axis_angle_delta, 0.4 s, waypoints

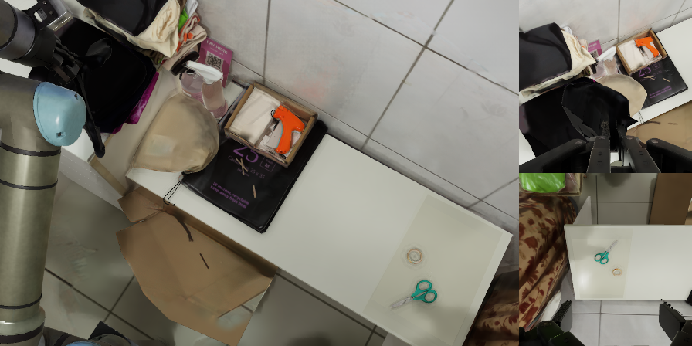R 371 -326 427, 48 -1 -88, 0 100 -1, 88. L 492 503 587, 31 -4 -95, -40 -91 -9, 9. Camera 248 -34 1454, 26 15 -95, 51 -86 0

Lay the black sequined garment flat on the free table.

left position: 4.0 -13.7 -8.7; rotation: -0.45 0.47 0.76 13.9; gripper: 0.0
